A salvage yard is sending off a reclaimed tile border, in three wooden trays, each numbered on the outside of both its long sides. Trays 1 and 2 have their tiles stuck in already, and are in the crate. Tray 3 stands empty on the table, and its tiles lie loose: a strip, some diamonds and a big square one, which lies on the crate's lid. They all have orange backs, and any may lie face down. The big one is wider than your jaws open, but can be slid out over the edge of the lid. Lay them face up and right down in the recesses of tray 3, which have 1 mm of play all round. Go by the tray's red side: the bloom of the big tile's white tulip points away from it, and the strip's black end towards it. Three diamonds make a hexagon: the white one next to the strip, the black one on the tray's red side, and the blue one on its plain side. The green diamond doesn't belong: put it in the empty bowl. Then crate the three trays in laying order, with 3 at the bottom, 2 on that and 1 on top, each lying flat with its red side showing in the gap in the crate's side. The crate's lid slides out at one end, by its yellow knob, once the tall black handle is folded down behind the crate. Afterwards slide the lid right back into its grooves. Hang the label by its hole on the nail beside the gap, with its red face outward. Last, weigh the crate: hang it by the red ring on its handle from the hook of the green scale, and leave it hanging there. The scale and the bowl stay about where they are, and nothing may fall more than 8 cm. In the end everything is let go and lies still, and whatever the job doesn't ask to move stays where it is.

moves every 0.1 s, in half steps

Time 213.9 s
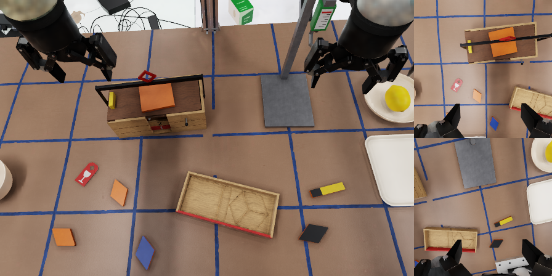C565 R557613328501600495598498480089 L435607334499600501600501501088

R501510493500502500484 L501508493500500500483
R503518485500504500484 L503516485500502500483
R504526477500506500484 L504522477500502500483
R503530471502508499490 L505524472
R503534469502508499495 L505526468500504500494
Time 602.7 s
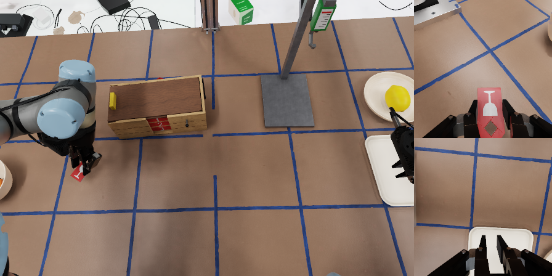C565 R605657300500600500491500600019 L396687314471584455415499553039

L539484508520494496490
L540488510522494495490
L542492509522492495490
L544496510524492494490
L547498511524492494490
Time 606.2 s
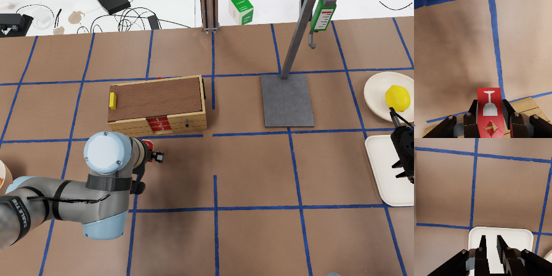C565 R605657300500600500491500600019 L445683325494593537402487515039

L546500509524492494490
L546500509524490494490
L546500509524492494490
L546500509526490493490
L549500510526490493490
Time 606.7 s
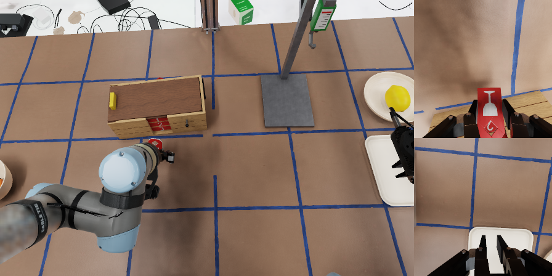C565 R605657300500600500491500600019 L452683327494588547401488510039

L546500509524492494490
L546500509524492494490
L546500509524492494490
L546500509526492493490
L546500509527490495490
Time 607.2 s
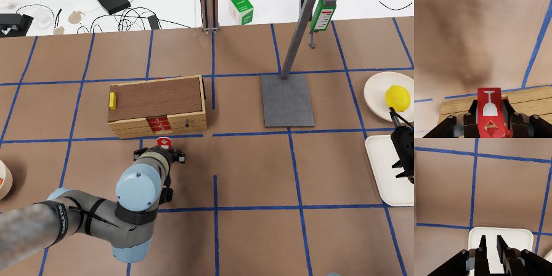C565 R605657300500600500491500600019 L460682329495581559400491504039

L546500509524490494490
L546500509524490494490
L547500511524492494490
L547498511526492493490
L547498511527492495490
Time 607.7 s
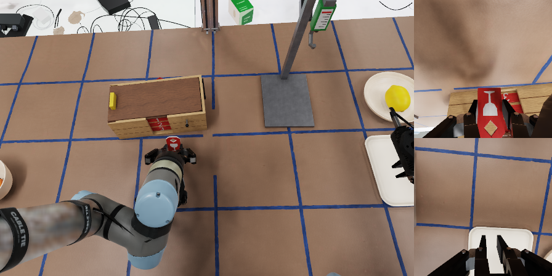C565 R605657300500600500491500600019 L467682330495572569400494498039

L547498511527492495490
L536500508520492496490
L532502512518494495490
L528502514516494496490
L526504518514494497490
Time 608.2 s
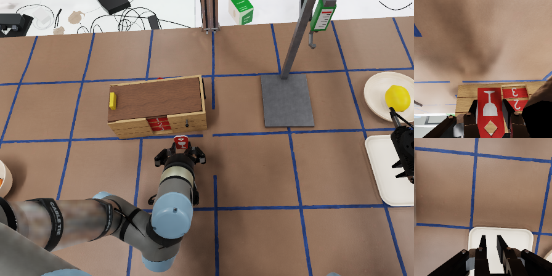C565 R605657300500600500491500600019 L472682332494565576400498494039

L527504520514494497490
L524504519514494497490
L521504518512496498490
L517506518510496497490
L510506518506498499490
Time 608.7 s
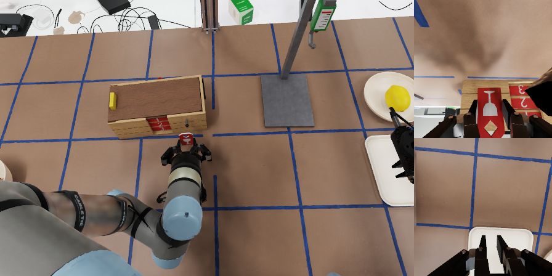C565 R605657300500600500491500600019 L475682334493560580400499492039

L505506518
L501506518
L500506516
L497506515
L499506514
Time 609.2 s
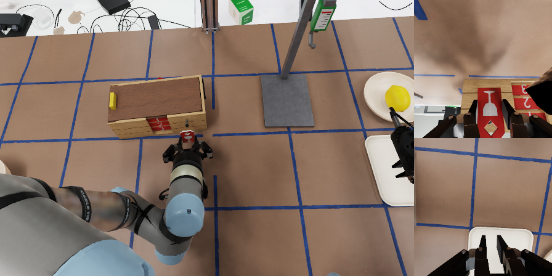C565 R605657300500600500491500600019 L476683337493558581400500491039

L498506513
L498506513
L497506511
L499506510
L499506510
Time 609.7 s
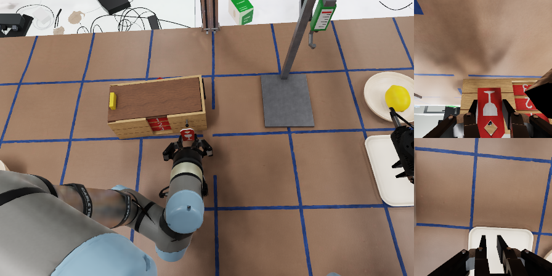C565 R605657300500600500491500600019 L476683338493558581400500491039

L499506510
L499506510
L499506510
L498506508
L498506508
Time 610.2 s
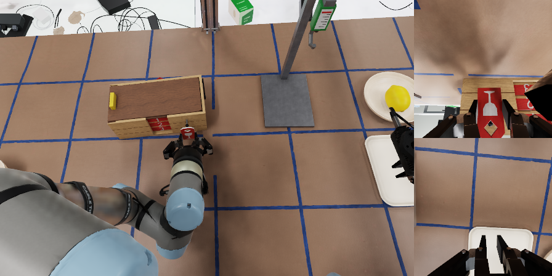C565 R605657300500600500491500600019 L476683340493558581400500491039

L498506508
L498506508
L498506508
L498504505
L497504504
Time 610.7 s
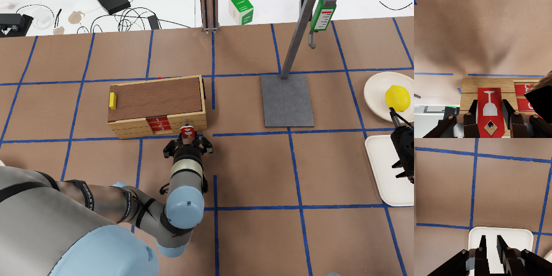C565 R605657300500600500491500600019 L476684341493558581400500491039

L498504501
L498504501
L498504501
hold
hold
hold
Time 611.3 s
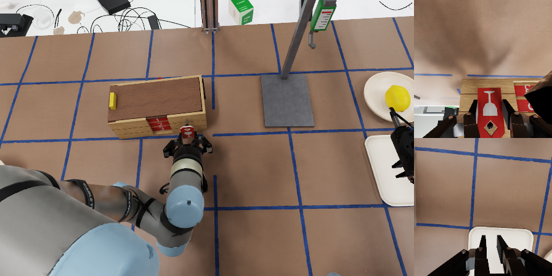C565 R605657300500600500491500600019 L476684341493558581400500491039

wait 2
L500502504
L500504509
L500504512
L499504514
L499502514
L499502514
L498500513
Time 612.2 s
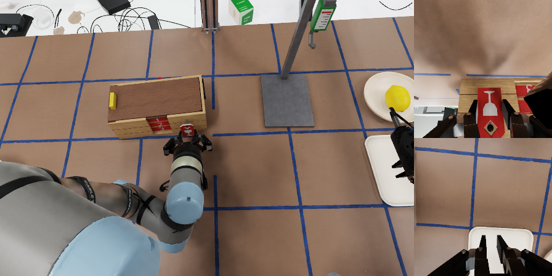C565 R605657300500600500491500600019 L476685343493558581400500491039

L500502512
L500502512
L499502510
L499502510
L500502509
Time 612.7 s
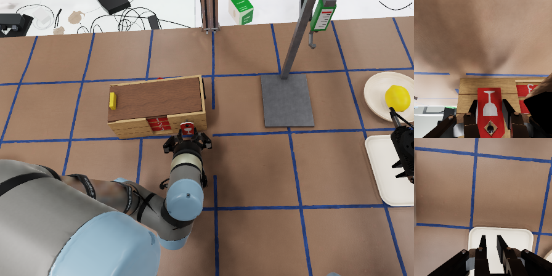C565 R605657300500600500491500600019 L476685345493558581400500491039

L499502507
L499504507
L499504507
L499504507
L499504507
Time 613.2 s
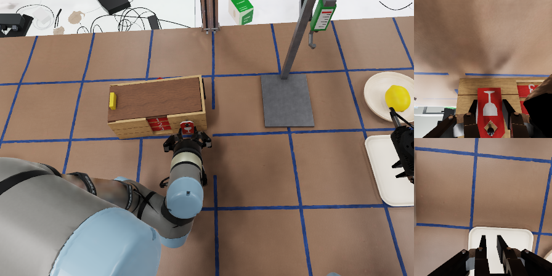C565 R605657300500600500491500600019 L475686346493559581400500491039

L499504507
L499504507
L499504507
L500504504
L500502504
